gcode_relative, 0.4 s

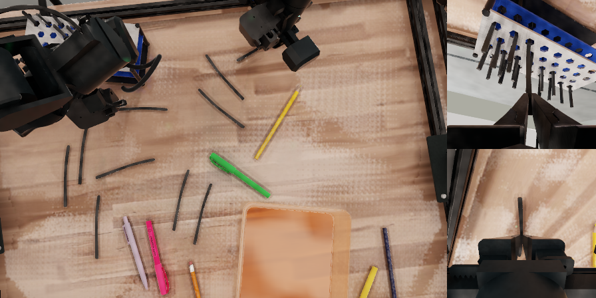R 280 -115 20, -15 29 -95, -87 -48 -1, 3. L 245 186 170, 63 4 -77, -23 96 -13, 3. Camera 5 -8 699, 11 -1 -99, -11 -99 0

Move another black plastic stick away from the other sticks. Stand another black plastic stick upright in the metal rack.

T1 G91 G1 X0.3 Y-0.1 Z-2.7 A0.0 B0.0 C0.0 S0.0
T2 G91 G1 X1.6 Y-4.3 Z-37.3 A2.9 B0.8 C0.0 S0.0
